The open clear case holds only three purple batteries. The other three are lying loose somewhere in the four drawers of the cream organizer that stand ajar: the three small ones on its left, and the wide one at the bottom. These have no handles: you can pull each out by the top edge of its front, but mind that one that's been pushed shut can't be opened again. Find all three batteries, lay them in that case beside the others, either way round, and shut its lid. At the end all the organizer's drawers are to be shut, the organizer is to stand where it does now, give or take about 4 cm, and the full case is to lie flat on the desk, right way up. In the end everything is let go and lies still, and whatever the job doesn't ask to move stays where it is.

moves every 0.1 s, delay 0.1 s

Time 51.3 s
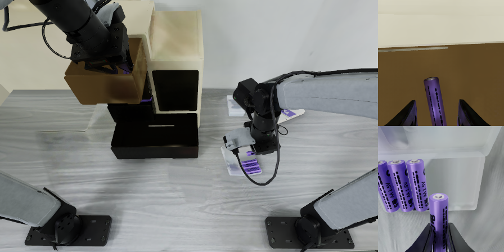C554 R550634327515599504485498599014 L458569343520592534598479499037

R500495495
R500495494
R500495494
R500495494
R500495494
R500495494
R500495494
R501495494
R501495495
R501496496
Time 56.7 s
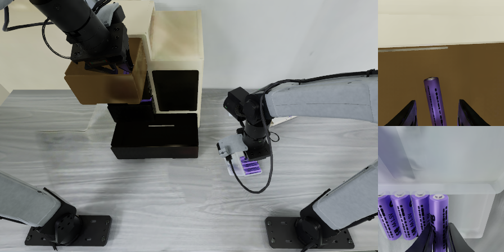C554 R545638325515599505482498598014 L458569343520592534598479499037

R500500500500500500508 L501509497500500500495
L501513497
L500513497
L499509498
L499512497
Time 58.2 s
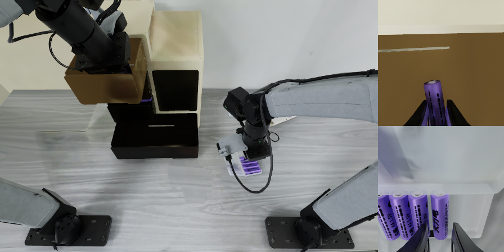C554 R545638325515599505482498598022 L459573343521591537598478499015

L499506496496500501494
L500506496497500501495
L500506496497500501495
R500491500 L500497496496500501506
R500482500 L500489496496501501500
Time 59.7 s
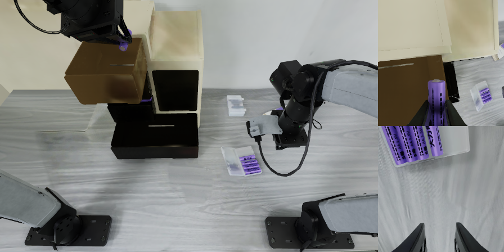C554 R563622326506600507502493600027 L466551342532581549594470487013

R525495503505501505500 L533487510510508499500
R524494505506500505505 L533493509510508500500
R526495505506500505505 L533497506511509500500
R534495506507503506500 L541499504512512500500
R527495507507501504500 L532501506510510500500
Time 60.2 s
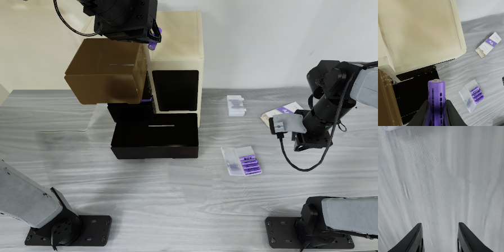C554 R576621325500600508512492599031 L481551342539578550592472472014

R524495508507500504500 L532504507510510500500
R526494509507501504500 L533509506510510500500
R532494510508503505500 L539515503510512501500
R527493511507502503500 L532508503509510500500
R521491513508499502500 L531507505509509499500
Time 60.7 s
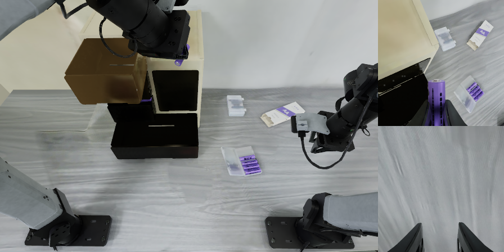C554 R588622324494599510522491597031 L494559340543577547587477457014

R518491513508499501500 L532511505509509499500
R519491513508500501500 L536519502509511500500
R518492512507500500500 L531515502507510500500
R512492512506499499500 L530515503508510500500
R508492511506498499500 L531515503508510499500
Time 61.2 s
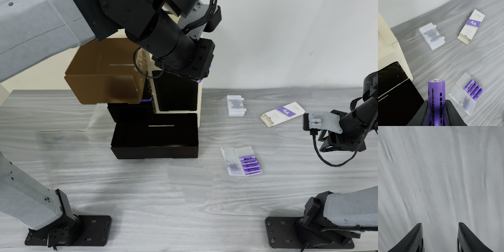C554 R594621325491599513524490596031 L505568338547576545582482445014

R506492510505499499500 L534521500507512500500
R507492510505499499500 L529516501506510500500
R507493509505499498500 L530518502506511500500
R506493508505499498500 L530520500506512500500
R506493508505500498500 L534525497505513500500
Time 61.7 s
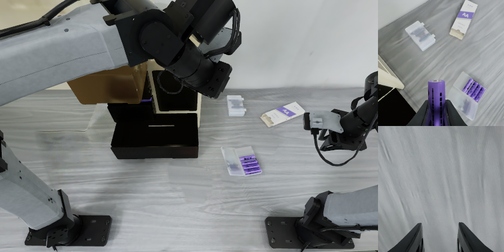C554 R594621325490599514523489597032 L514578337549577542575487436014

R506493508505500498500 L529520497504512499500
R506493508505500498500 L529521497504512499500
R506493508504500498500 L530521497504513499500
R506493508505500498500 L534526496504514500500
R506493508505500498500 L529522496503513500500
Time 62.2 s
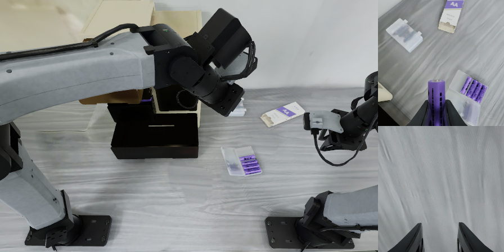C554 R594621325490599514523489597032 L523589336550578537567492426014

R506493508505500498500 L527525495502513500500
R506493508505500498500 L527525496502514500500
R506493508505500498500 L531529495502515500500
R506493507504500498500 L527524495502513500500
R505494506503500498500 L527526494501514500500
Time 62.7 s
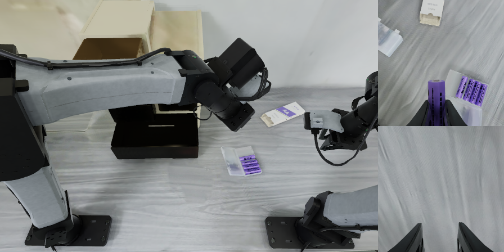C554 R594621326490598515523488596032 L532602334550581530556495418014

R503495504 L527525494501516500500
R501497502 L531529495501517500500
R501497502 L527522496501515500500
R501497502 L529519496501516499500
R501497502 L531513497501517497500
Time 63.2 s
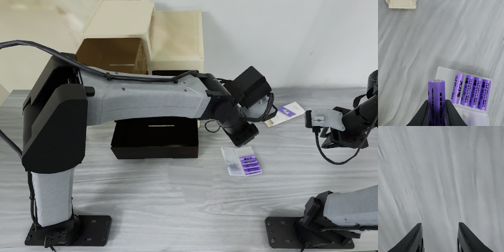C554 R595620327491598516523486596032 L538618331547586520544497410014

R501498501 L532513497501517497500
R501498501 L527513497500515498500
R501498501 L521513496500513498500
R501498501 L517509496500511497500
R501498501 L514507497500510497500
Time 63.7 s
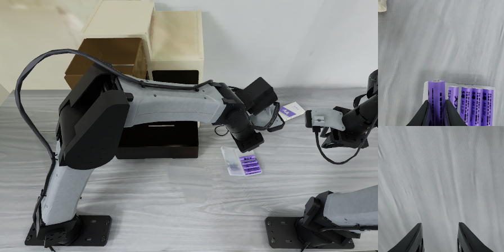C554 R595620327491598517523486596032 L545627330547587512530497405014

R501498501 L514505498500509497500
L512503499500507496500
L510501500501505495500
L508501500501504495500
L505504499500503496500
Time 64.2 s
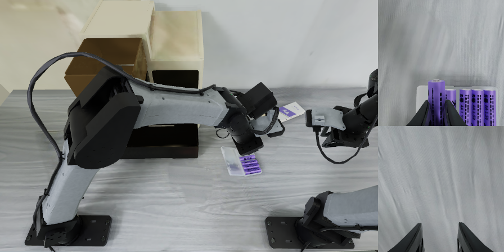C554 R595619327491598517523485596032 L546631330548587509525497403014

L502506498500503497500
L502504498500503497500
L504500499500503497500
L505497500500503496500
L506495500500503496500
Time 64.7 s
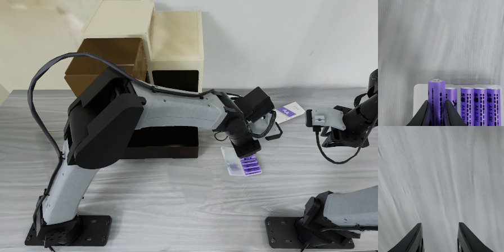C554 R595619327492598517523485596032 L546633329548588509524497403014

L506495500500503496500
L505496500500503497500
L505496500500502497500
L505496500500502497500
L505496500500502497500
L505496500500502497500
L505496500500502497500
L504496500500502497500
L503497500500502497500
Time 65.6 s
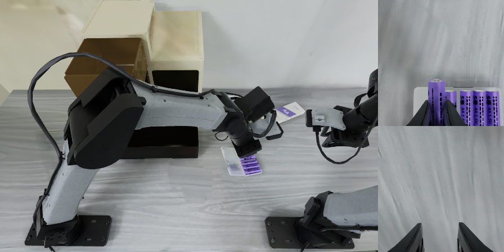C554 R595619327492598517523485596032 L546633329549587509523497403014

L502498500
hold
hold
hold
hold
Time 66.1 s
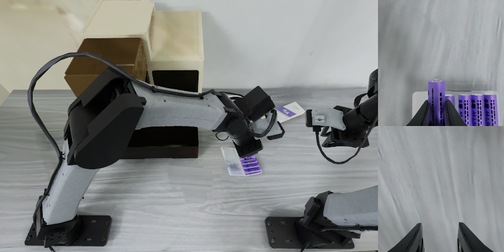C554 R595619327492598517523485596032 L547632329551586508522497402014

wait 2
L500498500
L500497501
L500497500
L498501500
L495504501
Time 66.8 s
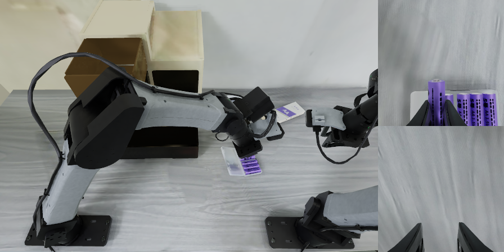C554 R595619327492598517523485596032 L547633329551586508521496402014

L493507501
L494504502
L497499504
L497496505501500498500
L494498505
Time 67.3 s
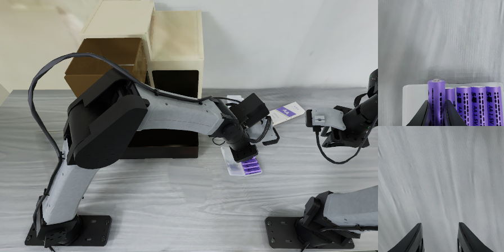C554 R595619327492598517523485596032 L545637328550586507520496402014

L492499504
L491500504
L490501504
L489502503
L489502503501499503500
